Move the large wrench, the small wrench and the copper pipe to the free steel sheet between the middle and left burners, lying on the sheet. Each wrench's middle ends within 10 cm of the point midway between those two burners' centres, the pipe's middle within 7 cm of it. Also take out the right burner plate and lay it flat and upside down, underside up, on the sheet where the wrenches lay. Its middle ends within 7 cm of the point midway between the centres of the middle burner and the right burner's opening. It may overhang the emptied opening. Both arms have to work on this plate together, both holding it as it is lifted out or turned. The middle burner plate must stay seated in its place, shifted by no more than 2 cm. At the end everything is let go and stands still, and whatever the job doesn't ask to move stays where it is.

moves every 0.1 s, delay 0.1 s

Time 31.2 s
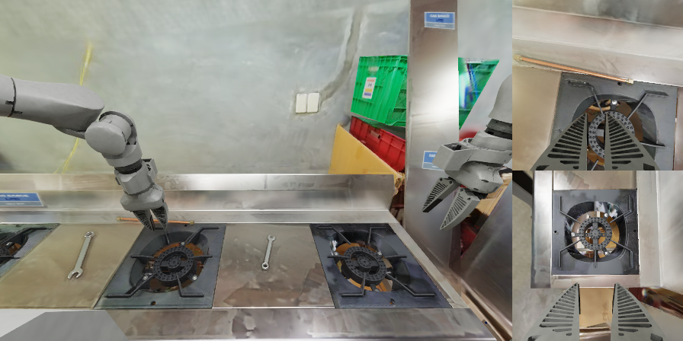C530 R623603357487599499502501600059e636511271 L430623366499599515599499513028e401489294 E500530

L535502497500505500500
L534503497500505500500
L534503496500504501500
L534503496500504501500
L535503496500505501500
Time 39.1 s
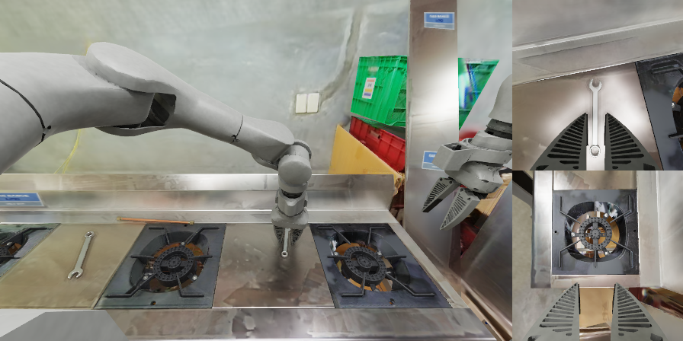C530 R623603357487599499502501600059e636511271 L529638367504598518598499482029e462505324 E500530

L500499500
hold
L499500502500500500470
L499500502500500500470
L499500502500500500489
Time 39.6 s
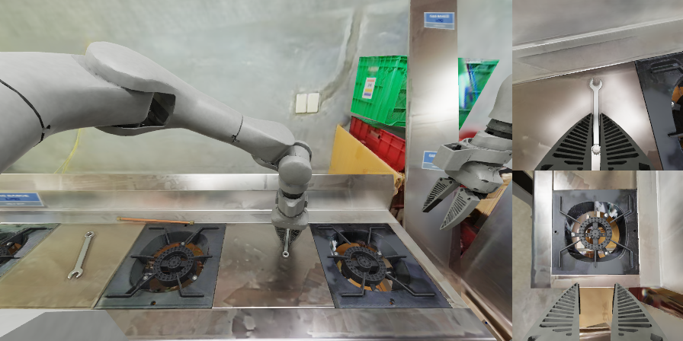C530 R623603357487599499502501600059e636511271 L529638366504598518598499482009e462505324 E500530

L500500502500500500492
L500500502500500500492
L500500501500500500492
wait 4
L500486500
L500472501
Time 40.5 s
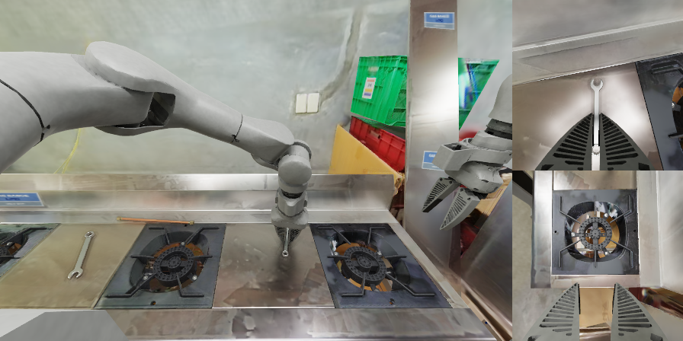C530 R623603357487599499502501600059e636511271 L529637366504598517598499482009e461503323 E500530

L493470502
L486475502500498500492
L477483501500497500492
L472489502500497500492
L466494503500496500492
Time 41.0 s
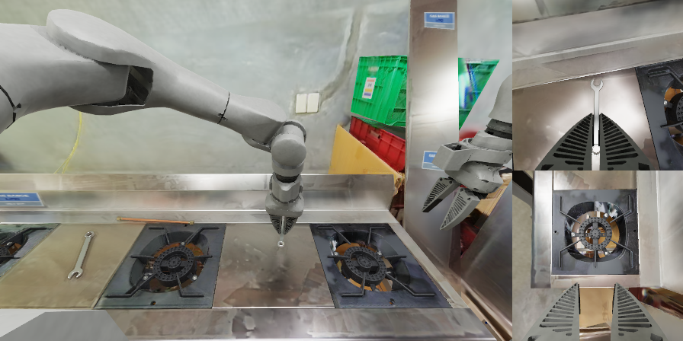C530 R623603357487599499502501600059e636511271 L521626366504598517599499484009e453496322 E500530

L465496503500495500492
L464497504501495500492
L464497504501496500492
L464497504501496500492
L463497504500495500492
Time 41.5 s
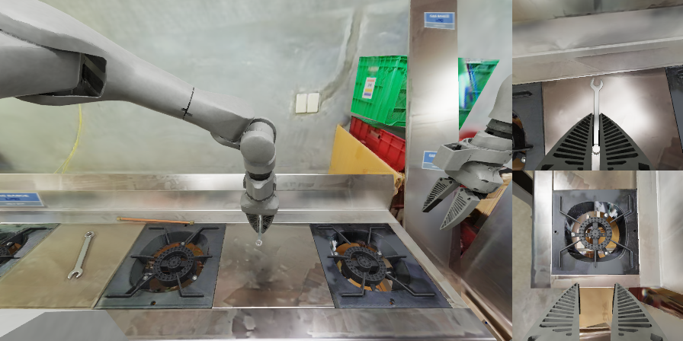C530 R623603357487599499502501600059e636511271 L503625366502598517600499491009e440492319 E500530

L464497503500495499492
L464497503501496499492
L463498502501496500492e477491489
L464497502500496500492e480491489
L466495504501496500492
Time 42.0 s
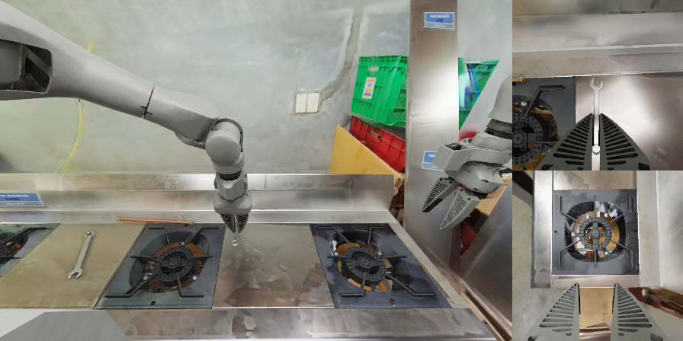C530 R623603357487599499502501600059e636511271 L485625366501598517600499499009e427490314 E500530

L465497503501496500492
L465498501500496500492
L464497501500496500492
L464497501501496499492
L465498500501496499492
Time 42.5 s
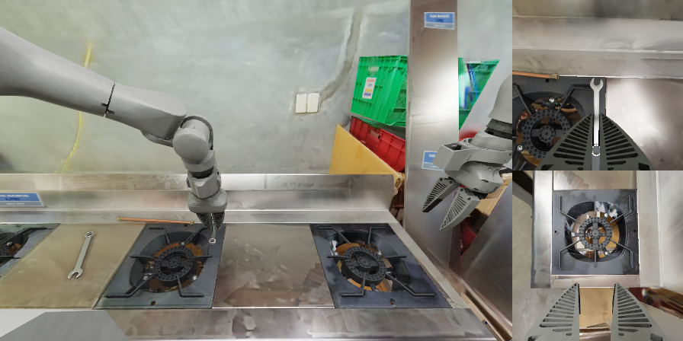C530 R623603357487599499502501600059e636511271 L467624367500598518600499506009e416488308 E500530

L465498500500496500492e484494486
L465498500500496500492e487493486
L465495503501496500492
L464496503501496500492
L464498501501496500492
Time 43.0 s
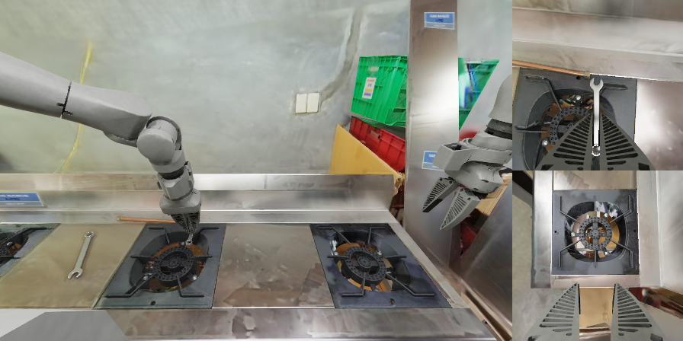C530 R623603357487599499502501600059e636511271 L451624365499598517599499512009e408487301 E500530

L464498501501496500492
L464498500501496499492
L464498500501495499492e487498484
L464498500500495500492e489498486
L464495504501496501492
